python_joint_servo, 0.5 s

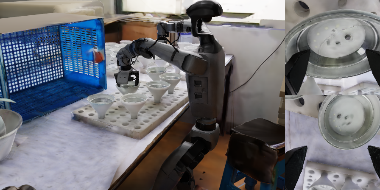R joints -107 -76 105 25 24 -4 86, 304 -271 193, -1 -1 -100, 99 17 -1, 81. L joints -111 23 -124 42 97 -34 54, 356 24 115, 7 -27 -96, 96 27 -1, 78. Camera -302 1205 590, 41 -84 -36, -90 -44 0
right.servo_j([-1.875, -1.321, 1.836, 0.441, 0.416, -0.067, 1.497])
right.gripper.move(0.081)
left.servo_j([-1.943, 0.396, -2.161, 0.738, 1.702, -0.591, 0.950])
left.gripper.move(0.078)

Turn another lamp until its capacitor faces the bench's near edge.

right.gripper.move(0.082)
left.servo_j([-1.960, 0.382, -2.071, 0.714, 1.170, -0.983, 0.369])
left.gripper.move(0.081)
